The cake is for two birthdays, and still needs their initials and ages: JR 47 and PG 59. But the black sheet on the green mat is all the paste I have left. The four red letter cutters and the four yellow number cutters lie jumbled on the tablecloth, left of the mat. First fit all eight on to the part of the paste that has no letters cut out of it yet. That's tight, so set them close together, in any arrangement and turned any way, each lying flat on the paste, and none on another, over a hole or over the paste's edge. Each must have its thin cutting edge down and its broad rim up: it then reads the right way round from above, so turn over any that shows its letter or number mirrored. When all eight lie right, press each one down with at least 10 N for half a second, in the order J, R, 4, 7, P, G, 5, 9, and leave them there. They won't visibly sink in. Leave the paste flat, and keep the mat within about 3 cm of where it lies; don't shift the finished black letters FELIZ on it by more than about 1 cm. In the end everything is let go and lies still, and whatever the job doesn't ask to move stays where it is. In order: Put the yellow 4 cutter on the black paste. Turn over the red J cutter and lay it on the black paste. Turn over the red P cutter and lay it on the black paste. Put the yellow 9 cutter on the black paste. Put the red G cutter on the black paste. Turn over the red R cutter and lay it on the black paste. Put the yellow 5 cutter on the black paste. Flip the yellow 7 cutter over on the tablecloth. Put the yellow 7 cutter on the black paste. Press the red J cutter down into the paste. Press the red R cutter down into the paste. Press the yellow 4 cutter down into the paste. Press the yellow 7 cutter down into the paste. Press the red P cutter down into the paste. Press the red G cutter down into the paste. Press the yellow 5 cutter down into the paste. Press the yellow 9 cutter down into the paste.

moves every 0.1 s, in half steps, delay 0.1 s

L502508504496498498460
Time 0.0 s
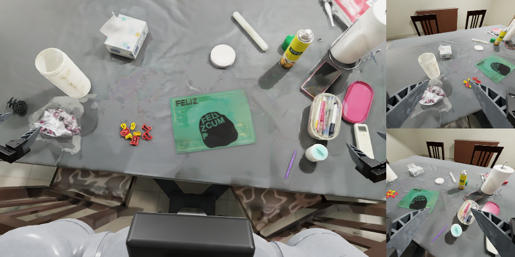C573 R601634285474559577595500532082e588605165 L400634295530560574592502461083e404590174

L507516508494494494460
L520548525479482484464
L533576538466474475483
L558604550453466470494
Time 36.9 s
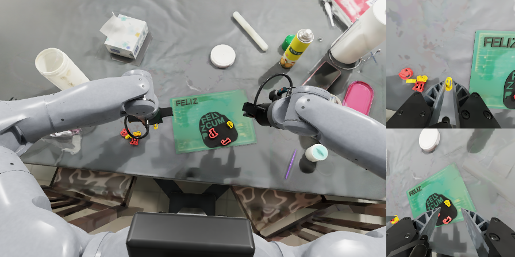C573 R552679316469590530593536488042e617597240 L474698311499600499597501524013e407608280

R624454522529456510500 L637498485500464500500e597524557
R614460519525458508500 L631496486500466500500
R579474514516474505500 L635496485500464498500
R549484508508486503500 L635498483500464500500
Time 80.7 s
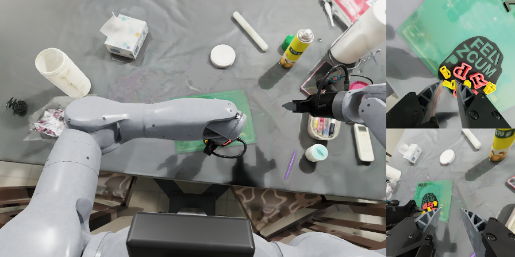C573 R574670321453581534588541524037e620591227 L522705298500600499549501587024e445626289

L502506500
hold
hold
hold
L500500500500500500514
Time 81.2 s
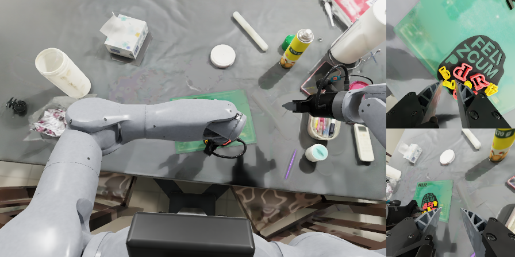C573 R574670321453581534588541524037e620591227 L522706298500600499549501587024e445627288

L500500500500500500512
L500500500500500500507
hold
hold
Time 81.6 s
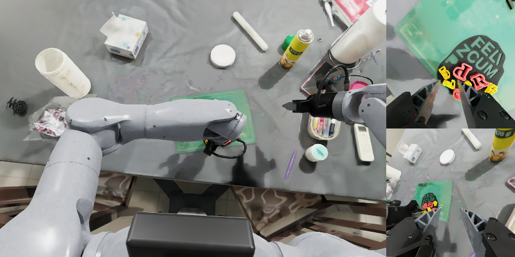C573 R574670321453581534588541524037e620591227 L522706298500600499549501587035e445626289

hold
L500492500
L500482500
L508472501500510500500
L516468505500518500500
L533478509500536500500
L545492512502550500500
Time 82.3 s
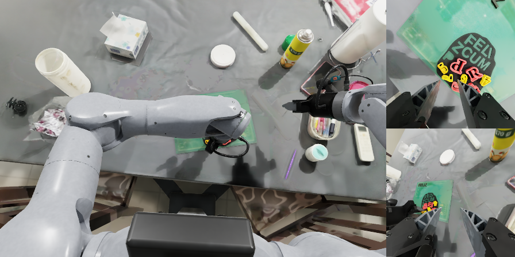C573 R574670321453581534588541524037e620591227 L526701299500600499562501578035e448623291

L535496509502536500500
L521498506500520500500
L506500504500510500500
hold
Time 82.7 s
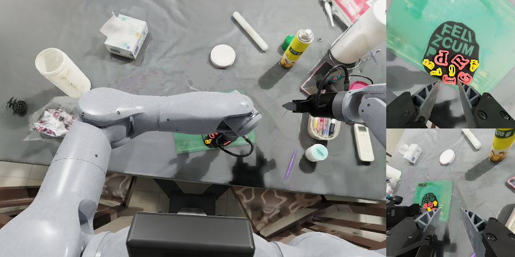C573 R574670321453581534588541524037e620591227 L531701300500600500576500565035e453621292

hold
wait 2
L500502500500500502494
L500506500500500502494
L500510500500500500488
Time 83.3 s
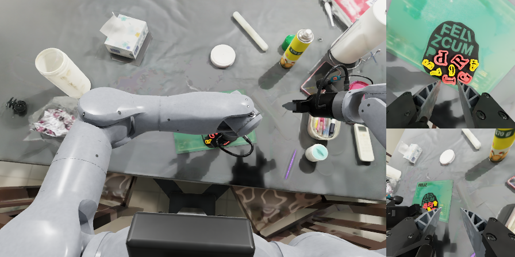C573 R574670321453581534588541524037e620591227 L531701300500600500576500565030e454621292

L498514500500500500488
L498518500500500500488
L498520500500498500489
L498518498500498502492
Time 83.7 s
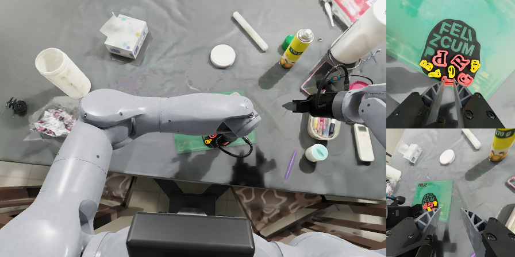C573 R574670321453581534588541524037e620591227 L531704300500600500576500565013e454622291

L496514498
L496512496
L492514495498498502500
L494512494
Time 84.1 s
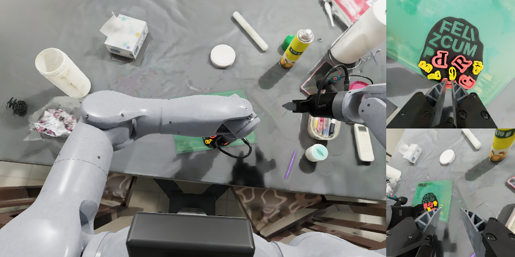C573 R574670321453581534588541524037e620591227 L531705300500600500576500565009e454623291

L494510496
L494510496
L494510496
L494508496
L494508496
L494510496
L494508496
L494508496
L494510496
L494508496
L494508496
L494510496
L496498498
L500486500500500500500
L497484518
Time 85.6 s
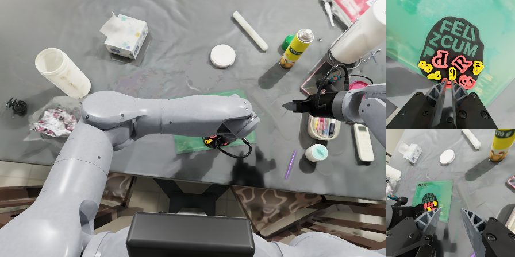C573 R574670321453581534588541524037e620591227 L530705300499600500576501565009e454622291

L495486537
L487494561
L484498574
L488506553
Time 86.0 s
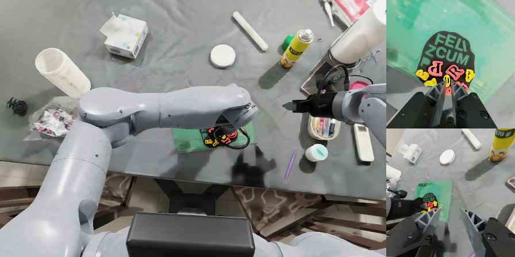C573 R574670321453581534588541524037e620591227 L528703310499600500577501564009e454621292

L496510524
L500514502
L498516498
L496516494
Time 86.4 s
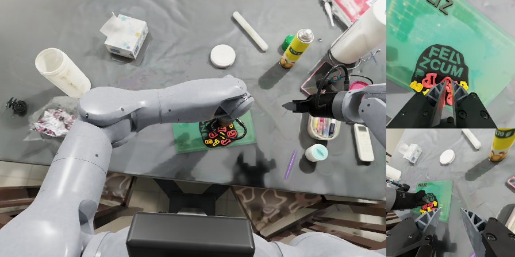C573 R574670321453581534588541524037e620591227 L528705313500600500576500565009e454621292

L492518495498498502500e499518492
L494516494e499516492
L494514494
L494514494
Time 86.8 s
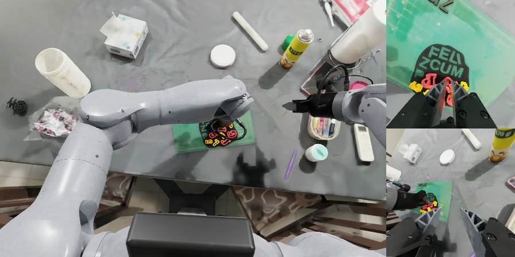C573 R574670321453581534588541524037e620591227 L528705313500600500576500565009e454622291

L494514494
L494514494
L494514494
L494514494
L494514494
L494514494
L494514494
L494514494
L494512494
L494512494
L496502496
L500492500500500500500
L508488505
L519484509
L535488517
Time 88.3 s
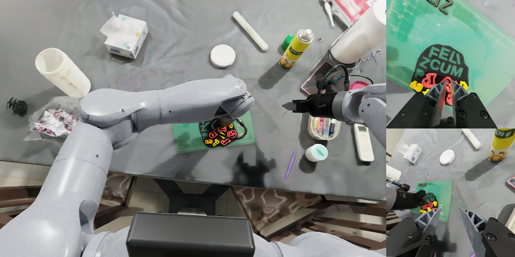C573 R574670321453581534588541524037e620591227 L529703314499600500576500565009e456621291

L546496522
L531506514
L512514505
L500516500
